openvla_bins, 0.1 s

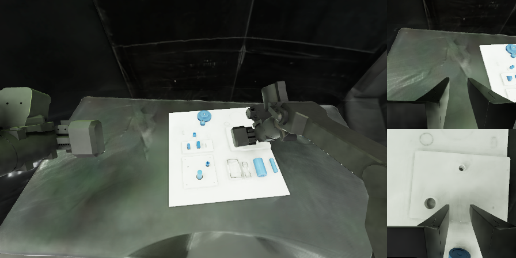R 211 32 579, -4 25 97, 99 -14 8, 23. L -250 4 351, 2 -21 98, 100 -1 -3, 21. Camera 551, -1 -59 -81

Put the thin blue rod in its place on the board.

141 143 117 122 131 132 72 128 128 128 128 128 128 63
